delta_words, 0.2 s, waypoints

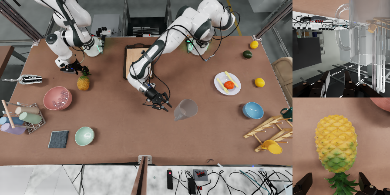R -559 841 508, -1 100 -9, -100 -1 9, 89. L 130 704 171, 73 0 -68, 68 -7 73, 32. Camera 930, -2 94 33, 100 2 0

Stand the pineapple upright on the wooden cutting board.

R down 40 away 1 tipaway 1 open 1 L right 0 close 1
